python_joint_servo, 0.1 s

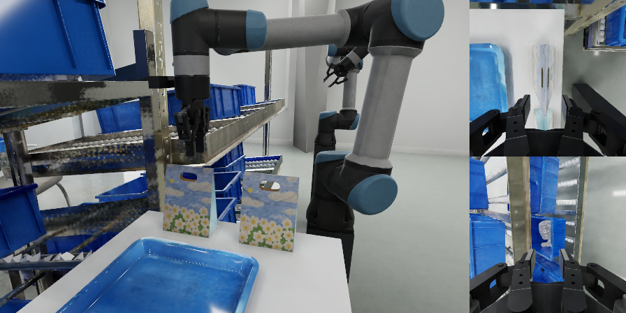R joints -88 -107 100 -81 -134 183, 21 -240 334, 69 0 -72, -72 0 -69, 32. L joints -151 -97 102 -95 -90 29, 320 929 199, -1 -1 -100, 0 -100 1, 41. Camera 59 1494 346, 28 -92 -26, -96 -29 0
right.servo_j([-1.530, -1.865, 1.753, -1.421, -2.331, 3.197])
right.gripper.move(0.032)
left.servo_j([-2.642, -1.688, 1.789, -1.667, -1.572, 0.499])
left.gripper.move(0.041)

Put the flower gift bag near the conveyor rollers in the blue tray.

right.gripper.move(0.031)
left.servo_j([-2.663, -1.649, 1.755, -1.672, -1.572, 0.477])
left.gripper.move(0.042)
